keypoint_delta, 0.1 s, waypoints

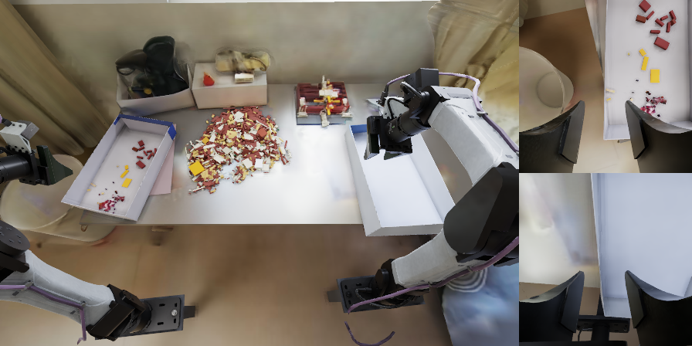R 329 585 375, -10 95 30, 100 9 3, 55. L -575 594 338, 21 68 71, 97 -7 -23, 54. Camera 719, -1 88 48, 100 1 0

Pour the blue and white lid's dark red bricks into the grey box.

R517464419504475559513467564 L517438486511508485503516487
